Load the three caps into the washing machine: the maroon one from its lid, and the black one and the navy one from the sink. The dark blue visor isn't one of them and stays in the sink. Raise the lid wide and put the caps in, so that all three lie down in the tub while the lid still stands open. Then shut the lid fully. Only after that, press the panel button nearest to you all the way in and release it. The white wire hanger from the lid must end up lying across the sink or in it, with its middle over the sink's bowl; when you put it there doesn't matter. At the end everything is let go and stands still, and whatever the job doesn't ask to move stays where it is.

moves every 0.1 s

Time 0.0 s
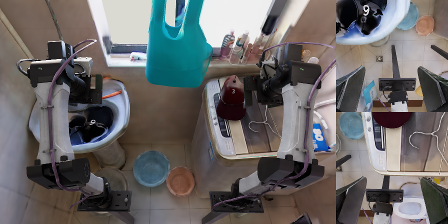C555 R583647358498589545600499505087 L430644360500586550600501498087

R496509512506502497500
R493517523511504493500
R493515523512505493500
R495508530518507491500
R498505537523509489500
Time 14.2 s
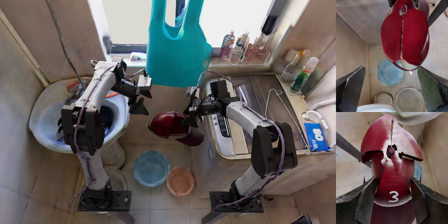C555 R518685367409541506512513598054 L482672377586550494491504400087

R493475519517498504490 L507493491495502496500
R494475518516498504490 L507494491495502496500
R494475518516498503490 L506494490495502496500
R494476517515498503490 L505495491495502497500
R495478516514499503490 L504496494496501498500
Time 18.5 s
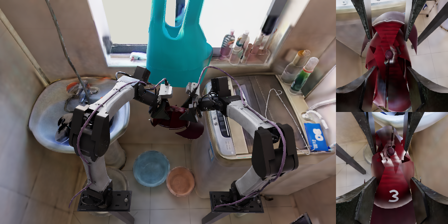C555 R517680372408537510511499599054 L503680372589545489488500401047

R499498500 L497503502501499502460
R499498500 L498503503501499501460
R499498500 L498503503501499501460
R499498500 L498502503501499501460
R499498500 L498502503
R499498500 L498502503
R499498500 L498502502
L499502502
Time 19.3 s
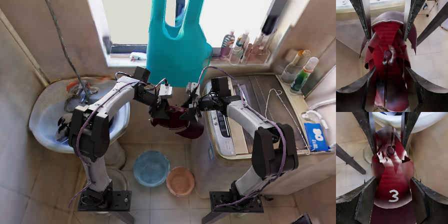C555 R517680372408537511511499599054 L503680372589545489488500401044

L499502502
L499502502
L499502502
L499502501
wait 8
R499499499499499500534
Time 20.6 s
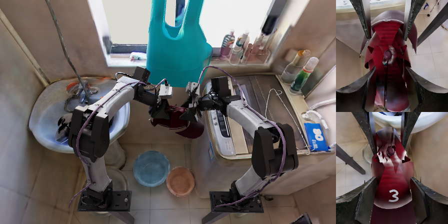C555 R517680372408537511511499599054 L503680372589545490489501401044

R499500499499499500534
R500501499499500500529
R506517500497505495500 L506490498499503495490
R508523501495506492500 L508487497498503493490
R508523501495507492500 L508486496498503493490
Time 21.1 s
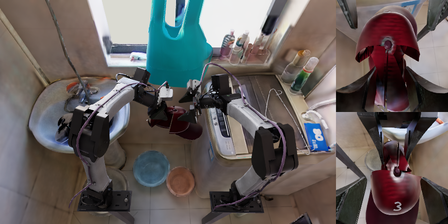C555 R515675371405530505504496600087 L501684373585552493492501400044

R508520502496507492500 L508486496498503493490
R521514500496506493500 L508487497499503493490
R534503499497505494500 L506490497499502495490
R542493497499504496500 L503495497498502497490
R542487499499507497500 L487495498499496499490
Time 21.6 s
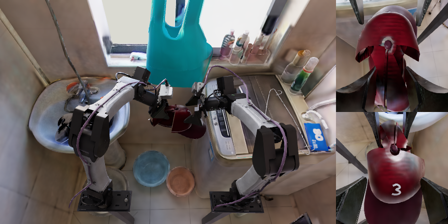C555 R522679371407536509509500600087 L503681373588547491489501401044

R532482496500509498500 L471493499499491499490
R525480494500510498500 L459493498500487500490
R523482496500513497500 L450488497501485500490
R525491497496517496500 L452483497502485500490
R525498499493520496500 L454484496502485500490
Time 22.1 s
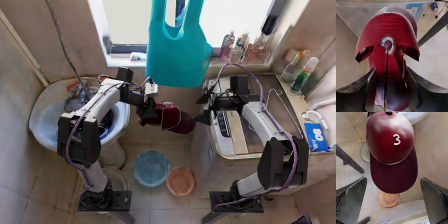C555 R532673369410538521522500597087 L488677374589546505505501400044

R526497503494521495500 L454489493500485501490
R527494507497522495500 L454492490499485501490
R528492509498522495500 L454492490499485501490
R529492509498523495500 L454493488499485501490
R530492509498524495500 L455493488499485501490
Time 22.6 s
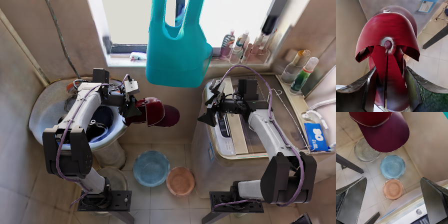C555 R539672368418544537543504590087 L470673373586545524526501403044

R529493509498523495500 L459494487499486501490
R532492509498525495500 L460494486500484500490
R535492509498527495500 L459494485501482499490
R530494508499523495500 L469496486501485499490
R531493507499524495500 L468495489501484499490
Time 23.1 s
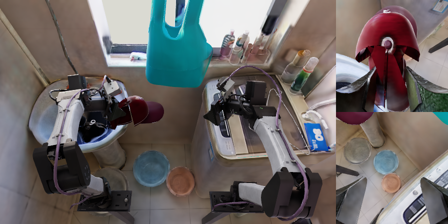C555 R547669368431549553563504578087 L454670370579544542546502411044

R533493508498526495500 L466495490501483498490
R530495507498523496500 L470497492501485499490
R533495506498525495500 L467494493503483499490
R535496505497526495500 L466493492503482499490
R532497504497523496500 L470495493503484499490
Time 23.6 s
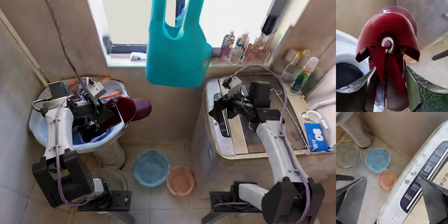C555 R553668370445553565577503564087 L443668367571542556562500422044

R534497503497525496500 L466494494503483500490
R536497503497527495500 L465494494504482500490
R531496502498524495500 L470496494503484500490
R533496502498525495500 L467495493504483500490
R535497502498527495500 L465494494504482500490
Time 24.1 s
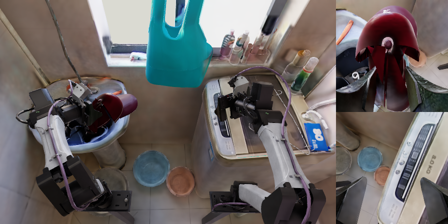C555 R561668370463558573589502545087 L430665365558539571577500436044

R531496502498524496500 L469496494503484500490
R531496502499525497494 L466495494503483501490
R533495501499527499494 L464494494503481500490
R529494502501524499500 L468495495503483501490
R530495501501525499495 L466495494504482501490
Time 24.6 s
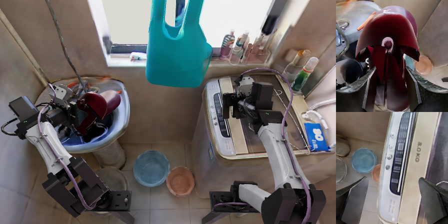C555 R568670371482562576598502521080 L415663362540536584590499457044

R532496501501528499495 L463494494504481501490
R529496501501524499500 L466495494503483502490
R531498501500526499494 L463493495503482502490
R532500501500528499494 L460493495503480502490
R529500501500525499500 L464494495503482503490
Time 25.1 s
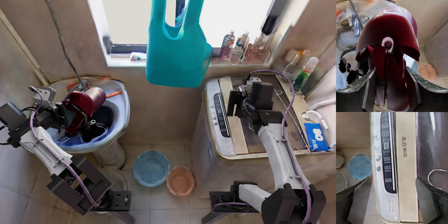C555 R575670371500563577600503498071 L403660360524533591597496476044

R531503501499526499494 L475496497502487504490
R534506502498529499495 L486499499501492504490
R537509502498532499492 L491501498501493505490
R539510501498534499495 L491502498500494505490
R540508501499535499491 L491502498500494505490
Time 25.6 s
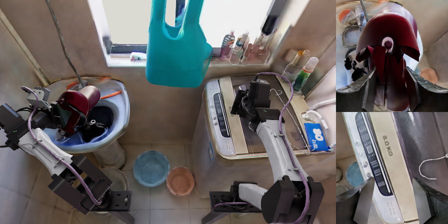C555 R581674372518566573596503474061 L401660360520532593598495481044

R541507500499536499494 L491501498500494505490
R542506500499537498491 L493501498500495505490
R542503500500537498494 L494500498501497504490
R542499501501537497492 L495500499501498502490
R542498500501536497495 L497500500
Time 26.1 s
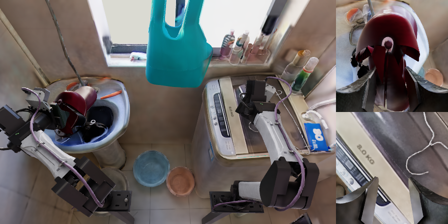C555 R591681373541572556579502439047 L399660359514532594599500485044

R541499499500536496491
R540500498500536496494
R537501496499536496492
R535502495499536496495
R534503493499536495500
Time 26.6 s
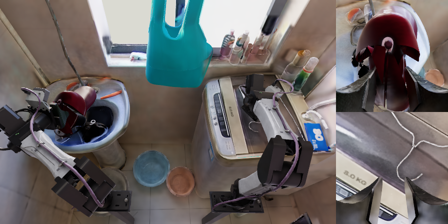C555 R599685376556574536553501415036 L398660359513532594599500486044

R533504492500534494500
R528502491500528493500
R525501491500526493500
R523499492500525493500
R523499493499524493500
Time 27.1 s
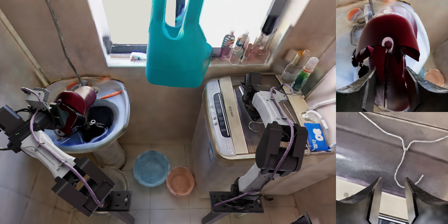C555 R603689376563575522531502405035 L398660359513532594599500486044

R521498491498519493500
R520498490498519492500
R520499490498519492500
R520500491497520492500
R520500491497519492500
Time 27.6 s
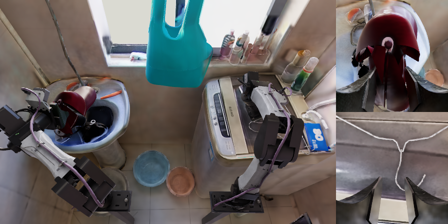C555 R605692377565575509511502401035 L398660359513532594599500486044

R519497490497515492500
R517494489497510492500
R517493490496507492500
R516492491496506492500
R516492492496505492500
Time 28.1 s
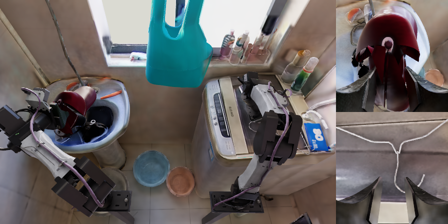C555 R606693376566575504504502400035 L398660359513532594599500486044

R514494493496504493500
R511496494497502494500
R507498496498501496500
R503498498
hold
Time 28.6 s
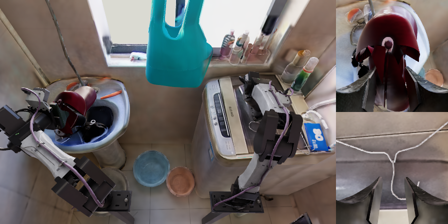C555 R610691375571571500500500400035 L398660359514532594599500486044

hold
hold
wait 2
R498509501500500501491
R497516501500500501491
R496521501500500501494
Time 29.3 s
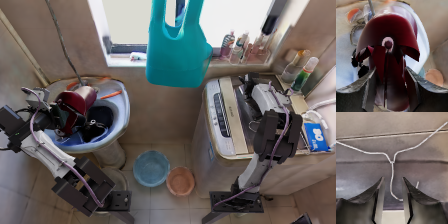C555 R610692374571571499500499400027 L399660359514532594599500486044

R497519502
R497518504
R497515506
R497516505
R498516506
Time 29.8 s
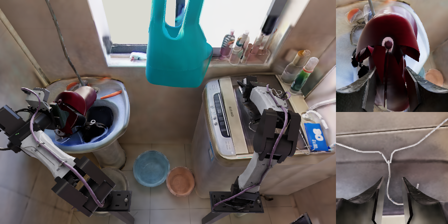C555 R610697373571571498499497400026 L399660359514532594599500486044

R498516506
R497516506
R497515506
R497512505
R498509505
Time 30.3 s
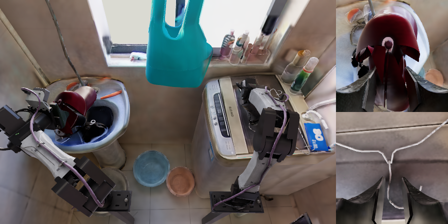C555 R610700374571571498499497400026 L399660359514532594599500486044

R497508505
R497508504
R497508504
R497508503
R497508503501500501474
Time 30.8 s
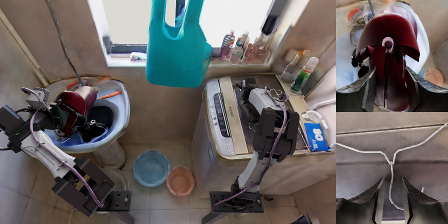C555 R610700374571570499499499400026 L399660359514532594599500486044

R497508501500500501474
R496508501500500502488
R496508501
R497508500
R497508500
R496508500
R496508500
R496508500
R496508499
R496508499
R496508499
R496508499
R496508499
R496508499
R496508499
R496508499
R496508499
R496508499
R493493497
R490478494
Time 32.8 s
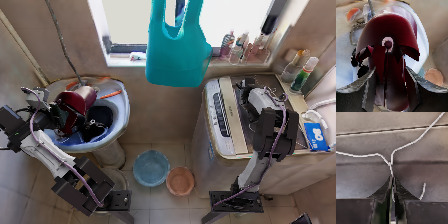C555 R610700374572569499499499400003 L399660359514532594599500486044

R483469492500497503498
R476460490500494502498
R470460490501486501498
R467460490503480501498
R465467488502476501498
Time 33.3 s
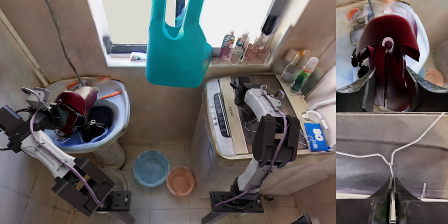C555 R602694372570571505509498400003 L399660359514532594599500486044

R463475489500473501498
R462480494501472501498
R461481496502471501498
R462481497503472501498
R462480498504472501498
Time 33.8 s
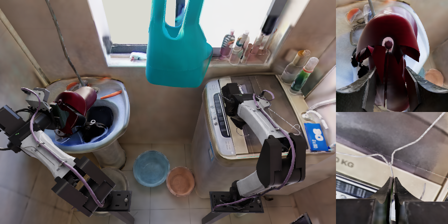C555 R585690365563573527545495411003 L399660359514532594599500486044

R461481500504472501498
R461482499504471501498
R460483500504471501498
R460484500504471502498
R458485502504472502498
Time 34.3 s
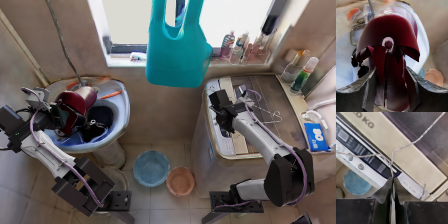C555 R571689361551573545571495429003 L399660359514532594599500486044

R455486502504472502498
R452488502505471502498
R451489503505471503498
R466487504505480503498
R465487506506480504498
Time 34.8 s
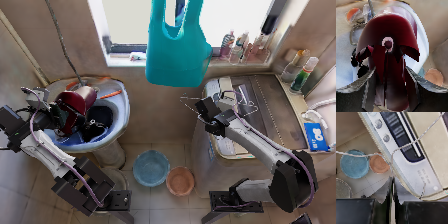C555 R554690359532575558591493458003 L399660359514532594599500486044

R461488506506478504498
R466489505506481504498
R461489506506479504498
R458490508506478504498
R464489507506482504498
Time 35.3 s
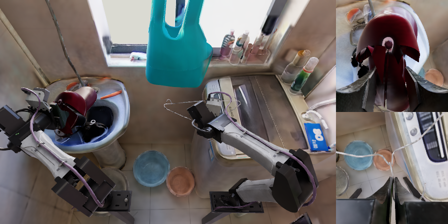C555 R542692358517575564598495481003 L399660359514532594599500486044

R460491507505479504498
R457494507504477504498
R463495507504481503498
R458495508504478504498
R454494510504476504498
